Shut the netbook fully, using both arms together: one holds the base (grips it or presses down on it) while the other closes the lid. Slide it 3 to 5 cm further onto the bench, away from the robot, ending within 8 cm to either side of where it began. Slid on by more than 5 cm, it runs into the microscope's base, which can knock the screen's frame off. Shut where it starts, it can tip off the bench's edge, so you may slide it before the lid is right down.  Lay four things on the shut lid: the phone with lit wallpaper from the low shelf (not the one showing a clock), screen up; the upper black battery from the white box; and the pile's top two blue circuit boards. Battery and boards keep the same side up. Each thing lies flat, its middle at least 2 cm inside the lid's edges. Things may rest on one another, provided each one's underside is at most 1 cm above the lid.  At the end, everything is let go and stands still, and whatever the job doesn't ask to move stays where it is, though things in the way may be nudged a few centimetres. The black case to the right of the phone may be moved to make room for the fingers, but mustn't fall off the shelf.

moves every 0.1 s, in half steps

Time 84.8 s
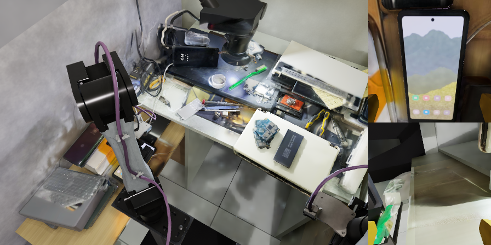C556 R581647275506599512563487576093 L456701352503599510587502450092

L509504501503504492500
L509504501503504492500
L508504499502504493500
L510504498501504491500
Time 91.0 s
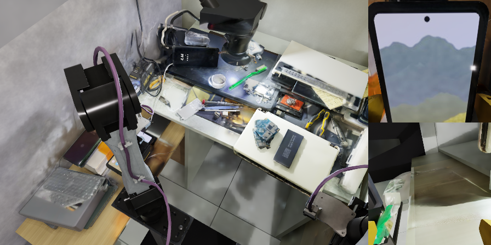C556 R581647275506599512563487576093 L456693353506599513586502448081

L536350482
L552356479495498498490
L568362475493496498490
L595384469490494497490
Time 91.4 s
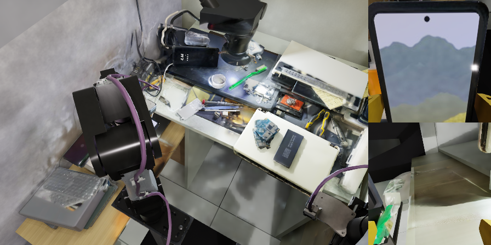C556 R581647275506599512563487576093 L462673354506599515584503446081

L610398469490492497490
L605424471491488499490
L591442475494484502490
L577452482500480504490
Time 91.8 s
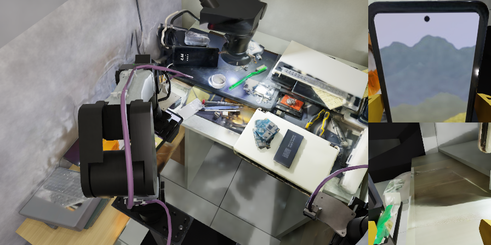C556 R581647275506599512563487576093 L482661350509599508581498442081

L551462493502480506490
L551460499508482503490
L559460502510482504490
L575458500512486504490
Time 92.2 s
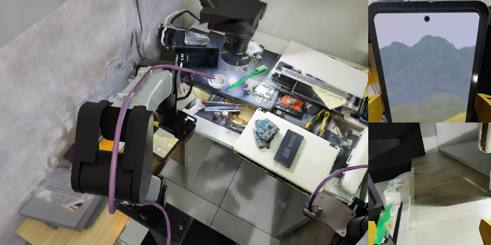C556 R581647275506599512563487576093 L493658347507600506582497443081

L558460505512486502490
L555464504513484501490
L561468502512484502490
L578472497511488500490
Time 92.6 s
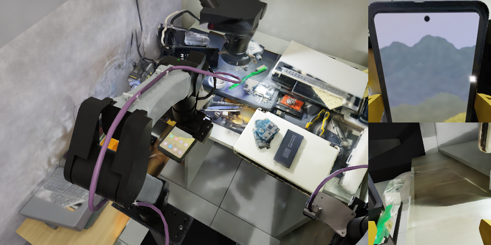C556 R581647275506599512563487576093 L502656346507599508583499444081

L563474503510488498490
L562480504510484498490
L567484501513486499490
L583484497513488499490
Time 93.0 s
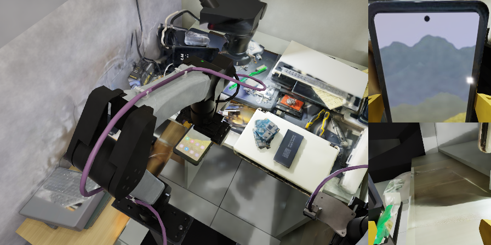C556 R581647275506599512563487576093 L515655342506600507582499443081

L568482503514488497490
L568482509516486496490
L577480510517486495490
L593482506517490493490
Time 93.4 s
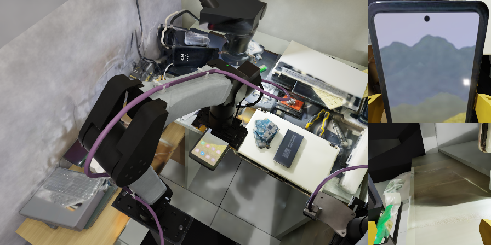C556 R581647275506599512563487576093 L525655339505600507582500443081

L576482508516490492490
L575482509516488492490
L584480510518488491490
L601480505518490491490
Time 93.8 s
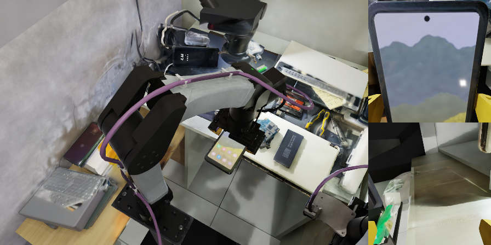C556 R581647275506599512563487576093 L536655337504600507582501443081

L582482506516490492490
L581480509517490489490
L585480507517490489490
L600480503517492489490
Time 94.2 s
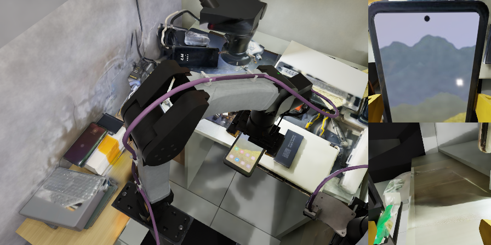C556 R581647275506599512563487576093 L546655335505599509583501444081

L582482502515492490490
L581482502515492490490
L584480501516490492490
L600480497516492492490
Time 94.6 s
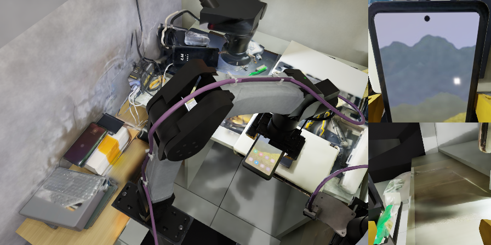C556 R581647275506599512563487576093 L561654333507599511582501443081

L578482495514492492490
L569484494513492495490
L569484496511492496490
L588484495513492495490
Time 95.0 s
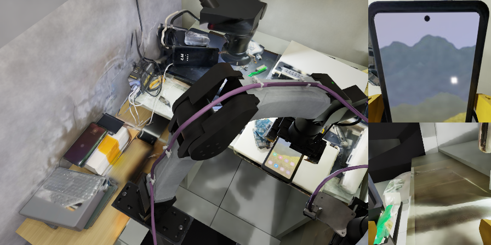C556 R581647275506599512563487576093 L573655331508599513582501443081

L566486493510494494490
L560496489511494496490
L558504490512492497490
L572508491511492496490
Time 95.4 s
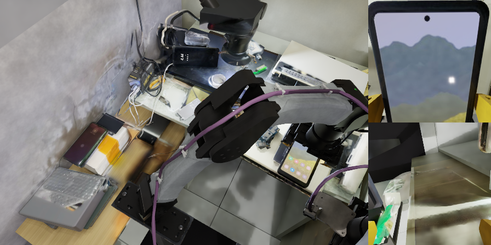C556 R581647275506599512563487576093 L583657329508599513582501443081

L566516487511494496490
L549514489509494496490
L537510496511494496490
L535504501510494494490
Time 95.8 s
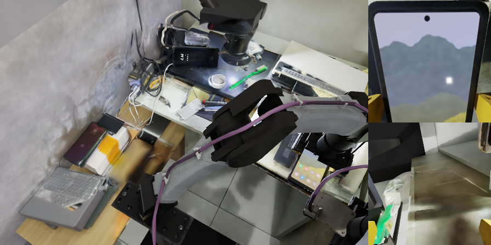C556 R581647275506599512563487576093 L589662326507599513582501443081

L529498502510494494490
L527498504512494493490
L525498503512494491490
L523500504512494491490
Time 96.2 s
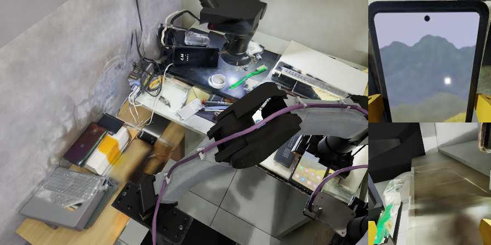C556 R581647275506599512563487576093 L590664326506599513583502444081

L525504503512496491490
L523510504512496491490
L523514504510496492490
L520512503510496494490
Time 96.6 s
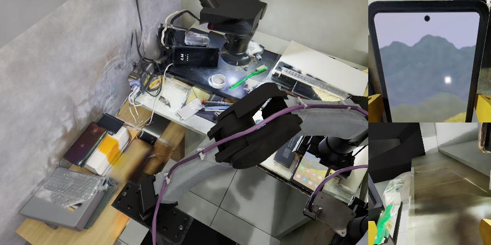C556 R581647275506599512563487576093 L591664326507599514583502444081

L516512502510496494490
L514512503509496496490
L513510501509496496490
L513510501509496496490
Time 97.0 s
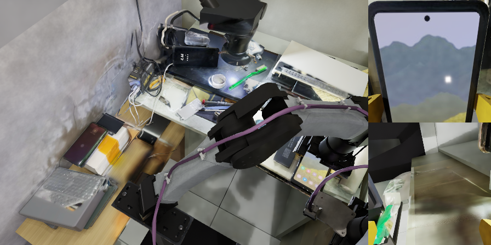C556 R581647275506599512563487576093 L592664326508599514583501444081

L512510502509496496490
L512510502509496496490
L512510502509496496490
L512510502509496496490
L512510502509496496490
L509510501507496497490
L505508502506496498490
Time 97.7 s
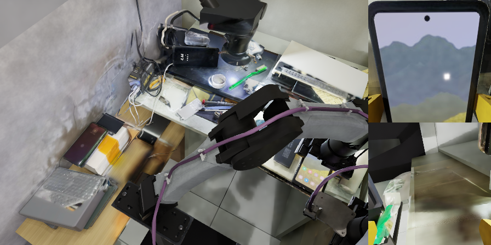C556 R581647275506599512563487576093 L593665326509598517583502445081

L503508501
L501506502
L499506503
L498506501
L498506501
L498506501
L496506501
L496506501
L496504501
L496504501
L496504501
L496504501
L496504501
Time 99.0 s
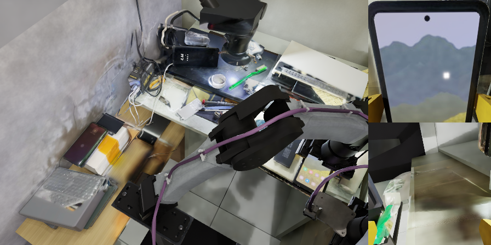C556 R581647275506599512563487576093 L593665326510598518584502446081

L496506501501500502514
L496504501501500502511
L498504501501500502509
hold
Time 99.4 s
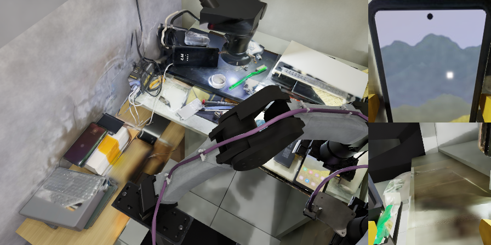C556 R581647275506599512563487576093 L593666326509598518584503446091

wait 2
L502470499
L502442499
L499412503
L488394503503500497500
L452396508507498497500
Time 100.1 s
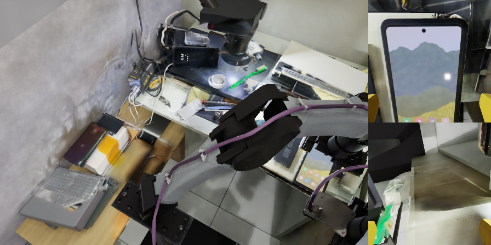C556 R581647275506599512563487576093 L595659327511597519584501446091

L420394515513494495500
L395374522518492486500
L389358529524492480500
L406368535525490475500
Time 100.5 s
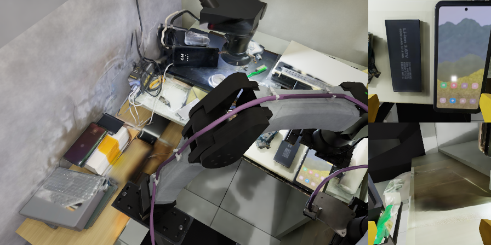C556 R581647275506599512563487576093 L579646327511596526585505448091

L422388537523490478500
L456428530517494483500
L478454520511496489500
L493468514507498491500
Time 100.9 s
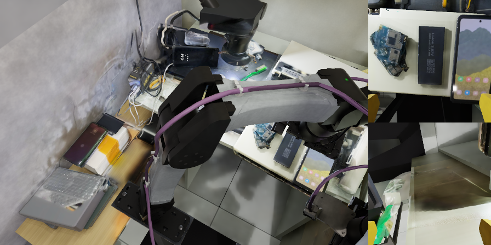C556 R581647275506599512563487576093 L572638330514593533587504450091

L496470512505500491500
L496470510503500490500
L496470510503500490500
L496470510503500490500
L495470509503500490500
L495472509503500490500
L495470509503500490500
L495470509503500490500
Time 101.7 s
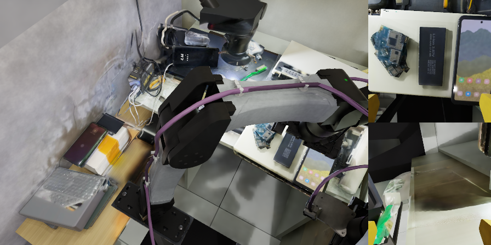C556 R581647275506599512563487576093 L572638331514593534587505451091

L497468508503500490500
L497468508503500490500
L497468508503500490500
L497468508503500490500
L497468508503500490500
L497468508503500490500
L498472505503500492500
L499482503
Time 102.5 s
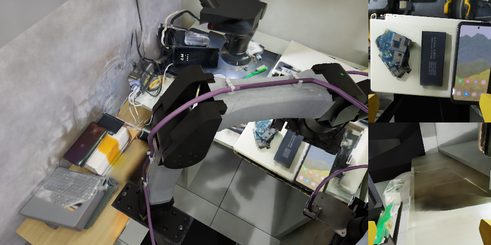C556 R581647275506599512563487576093 L571635332517592535588502452091

L503494501
hold
hold
hold
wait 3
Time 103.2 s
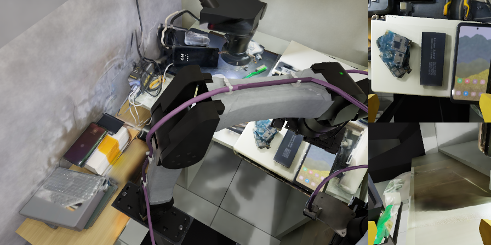C556 R581647275506599512563487576093 L571634332518592535587502451091

hold
hold
hold
hold
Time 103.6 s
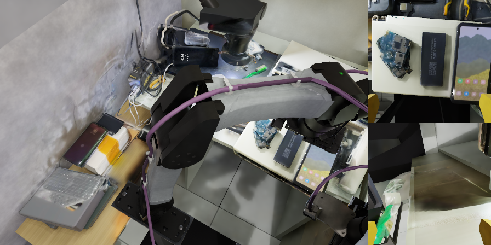C556 R581647275506599512563487576093 L571634332517592535587502451091

hold
hold
hold
hold
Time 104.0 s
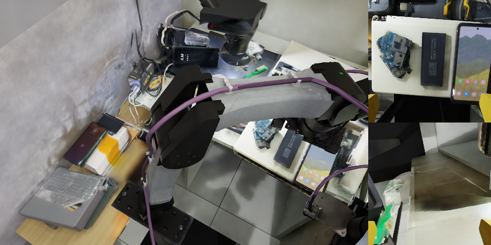C556 R581647275506599512563487576093 L571634332518592535587502451091

done
